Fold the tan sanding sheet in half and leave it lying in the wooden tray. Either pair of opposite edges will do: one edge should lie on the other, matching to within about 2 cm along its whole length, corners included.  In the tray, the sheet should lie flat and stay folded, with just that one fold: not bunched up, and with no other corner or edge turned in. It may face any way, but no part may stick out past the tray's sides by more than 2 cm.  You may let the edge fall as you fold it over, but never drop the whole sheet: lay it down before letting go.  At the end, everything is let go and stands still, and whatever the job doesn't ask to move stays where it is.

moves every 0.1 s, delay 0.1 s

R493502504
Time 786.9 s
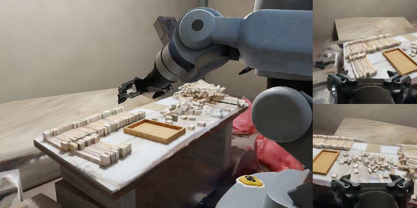C515 R594547541427557537544498590103e698511437 L486549417454556569583501555104e604513329

R487505509499501499500
R477508516499501497500e505513541
R470510520499501497500e503516552
R460513523498501497500
R455516527497502496500
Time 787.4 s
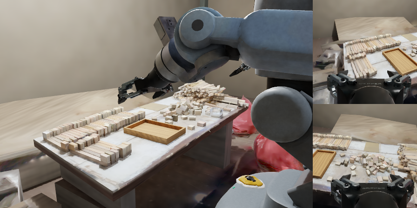C515 R584551548430560538546499589103e699515455 L486549417454556569583501555104e604513329

R455519527497501494494e509471621
R456521528497502494494e487479607
R456519530497502495494
R455517531498502495500
R454516533498502495500e453494569
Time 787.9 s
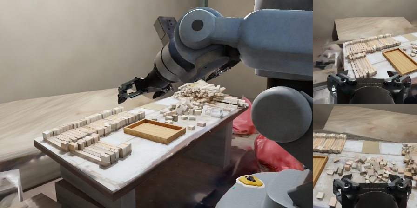C515 R561559562436568537550500586097e695509504 L486549417454556569583501555104e604513329

R454516534498502495500e449492562
R455516537498503495495
R454516535497503495495
R454515535497503496495e442493539
R455515536498503496500
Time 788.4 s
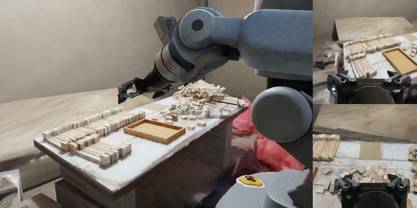C515 R537568577443575534553502584092e669508530 L486549417454556569583501555104e604513329

R458517535498503496500
R460519532498503496500e444492520
R466521530499503496500
R470522527499502497500
R475527522499501497500
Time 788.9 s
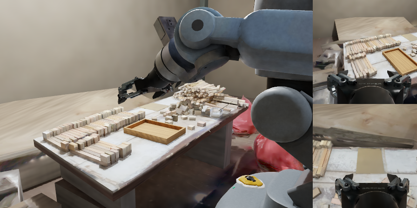C515 R516577591449579534556501583091e642506541 L486549417454556569583501555104e604513329

R479529522e462494504
R480529520499502499500e462491504
R482528522
R484525519500501498500
R487523517
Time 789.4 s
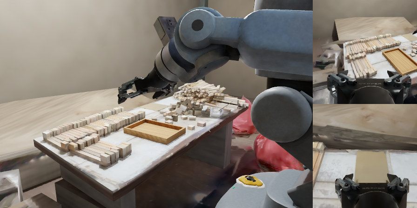C515 R504591599451581532557502582091e623505541 L486549417454556569583501555104e604513329

R490516515
R493513512500501499500e476492498
R498507508e486492501
R501501506
R501499503
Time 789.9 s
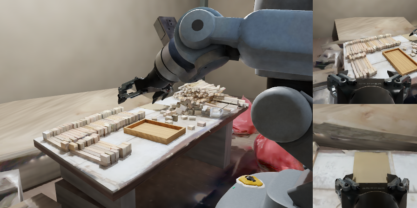C515 R499598603452582532557501582091e611504539 L486549417454556569583501555104e604513329

R501499502
R501499502
hold
hold
hold
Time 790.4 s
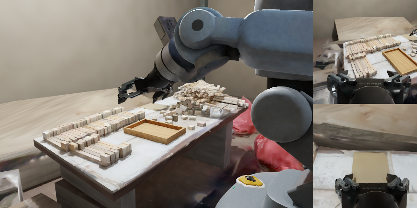C515 R499597604452582533557501582091e610504539 L486549417454556569583501555104e604513329

hold
R497505503
R495510505
R493516507
R494519509501501500500
R498518507
R503516504
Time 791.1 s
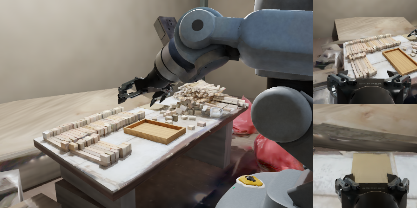C515 R496603606451581533557502582091e603505536 L486549417454556569583501555104e604513329

R504511502
R503510499
R503508498
R504507498
R505507497
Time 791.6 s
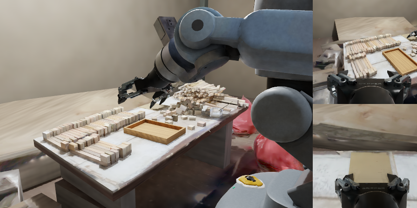C515 R495605607451580534558501582091e599505534 L486549417454556569583501555104e604513329

R505507497
R504507497
R504507497
R505507497
R505507497
R504509497
R504511497
R505512497500500498493
R506513496499500498492
R507512495499500498487
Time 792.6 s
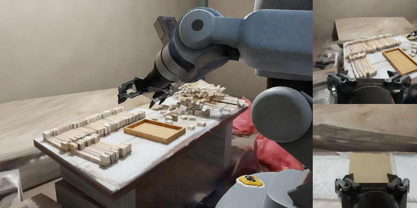C515 R495606608450580534558501581091e598505533 L486549417454556569583501555104e604513329

R508512494499500497488
R508512493499500497483
R508512493499500497486
R508512493499500497475
R509513493498500497479
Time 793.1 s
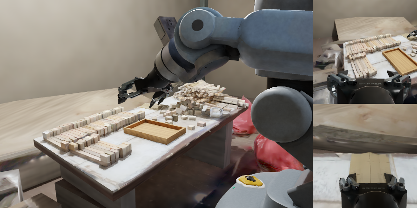C515 R494605608450579535558501581075e597505533 L486549417454556569583501555104e604513329

R509512492498500497465
R510512493498500497473
R510511492498500497461
R509510492499499497473
R508509492499499498467
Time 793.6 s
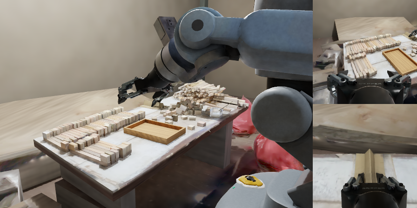C515 R495604608451580535558501581027e598505534 L486549417454556569583501555104e604513329

R506507493499500498479
R505504494499500498490e504496505
R504500495e505494506
R504492496
R501484497
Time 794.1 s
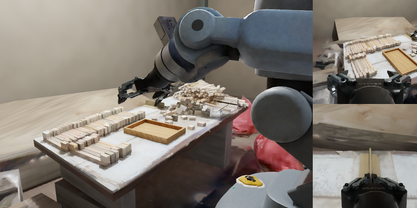C515 R497604607452581534559500581003e602503536 L486549417454556569583501555104e604513329

R497469495
R494459491
R493456484
R493457477
R493466476
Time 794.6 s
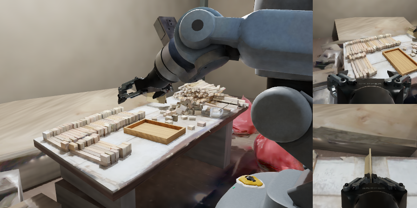C515 R498588605454582535559499580003e611498542 L486549417454556569583501555104e604513329

R493473480e511484510
R496487487e504487507
R498494497
hold
hold
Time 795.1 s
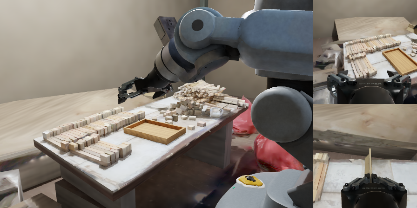C515 R497580599452581534558500581003e616494546 L486549417454556569583501555104e604513329

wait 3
R499500490497500502497
R499500481495500503497
R500500468493500505497
R499499457492499506497e519499504
R498499444489499508497e522500503
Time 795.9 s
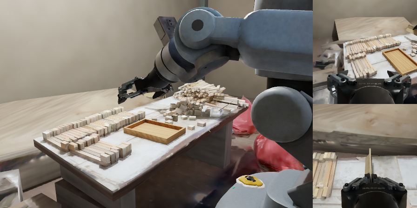C515 R496579590448581528558510581003e620495546 L486549417454556569583501555104e604513329

R497499438488499508497
R497499434487499509497
R497499433487498509497
R499498435487499509497
R499498434487499509497
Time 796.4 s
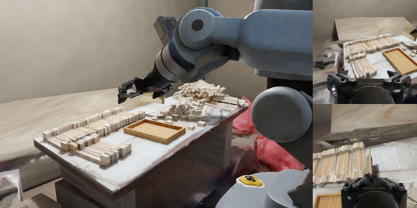C515 R495579561436576510554536576003e631499545 L486549417454556569583501555104e604513329

R499498433486499509497
R499498434486499509497
R499500437487499509497
R499502438488499509497e513525484
R500506443489500507497e510527482
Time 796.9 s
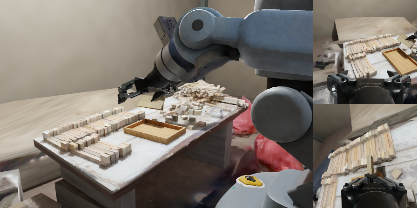C515 R493578530424565494546560565003e638506541 L486549417454556569583501555104e604513329

R499508445490500506497
R499512453492499505497
R500516456493499505497
R501517463495500503497
R502518468496500502497
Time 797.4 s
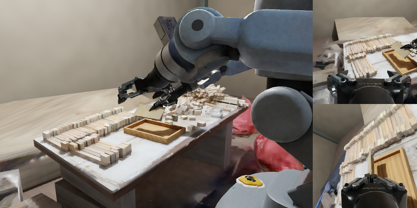C515 R492583505418555484538574555003e640517534 L486549417454556569583501555104e604513329

R500512477497500502497e501516485
R501511483497500501497e502514487
R500506492
R500503499
R500500502
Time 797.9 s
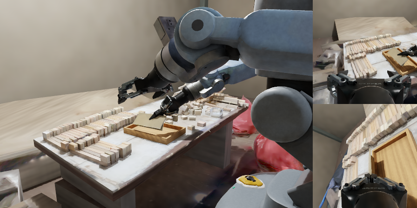C515 R492588495417552482536577552003e640522528 L486549417454556569583501555104e604513329

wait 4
R501505501
R501510502
R502517504
R503519504501501499497
R505515507502501498497
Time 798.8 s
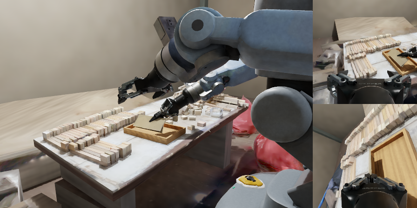C515 R493591497416551482536577552003e640523528 L486549417454556569583501555104e604513329

R506509508502500498497
R507507510504500497497
R508507512505500496497
R506506508506500496497
R506507507507500495497e500501499
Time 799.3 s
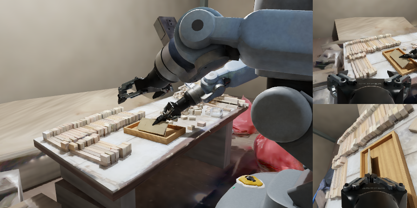C515 R496596502419557487541572557003e640522528 L486549417454556569583501555104e604513329

R506507505509500494497e498502498
R505507504510500493497
R503505501508499494497
R501503500506499496497
R500502500503499498497
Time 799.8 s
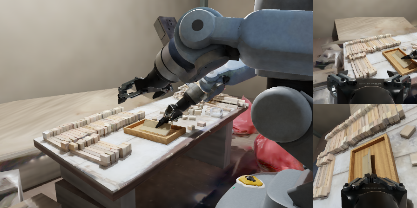C515 R499600506425567497548557566003e639522528 L486549417454556569583501555104e604513329

R499500498
hold
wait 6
R501500500500500500518
R501500500500500500518
R504497500500500500515
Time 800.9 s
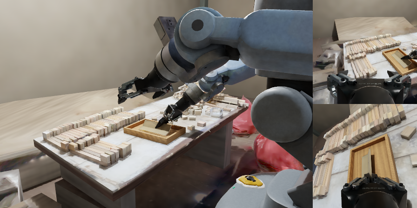C515 R499600505426567497548556568011e638522529 L486549417454556569583501555104e604513329

R507494500500500500505
R513489500
R517485500
R522479499500500500510
R525475497500500500510
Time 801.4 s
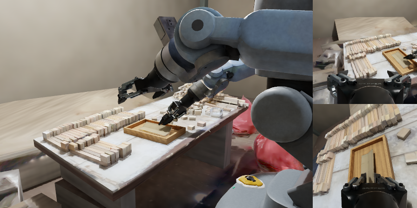C515 R505596506427568497548555568022e644519531 L486549417454556569583501555104e604513329

R529472495500500501526
R532470494500500501521e534485502
R533471492500500500533e534485501
R531471491500500500523
R525476493500500501524
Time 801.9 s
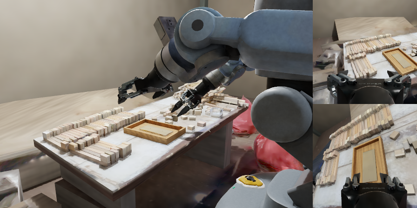C515 R520583504427568498549555568059e658512533 L486549417454556569583501555104e604513329

R519482495500500501513
R509491497499499500508
R503496498
R500498501
hold
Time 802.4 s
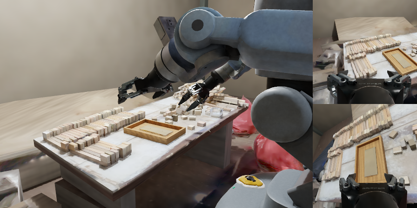C515 R526578502427568497548556568077e665506534 L486549417454556569583501555104e604513329

hold
hold
hold
hold
hold
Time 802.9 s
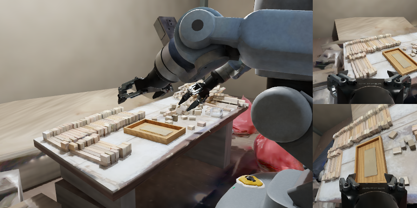C515 R526577503427568497548555568077e665506534 L486549417454556569583501555104e604513329

hold
hold
hold
hold
hold
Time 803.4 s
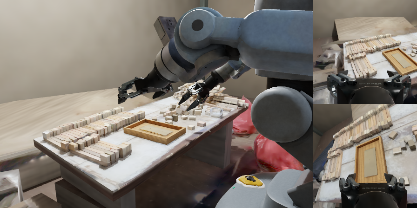C515 R526577503427568497548555568077e665506534 L486549417454556569583501555104e604513329

hold
hold
hold
hold
hold
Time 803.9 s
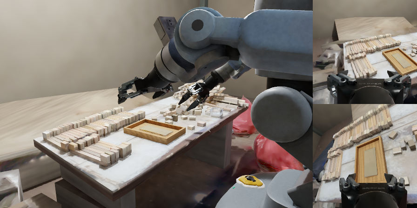C515 R526577503427568497548555568077e665506534 L486549417454556569583501555104e604513329

done
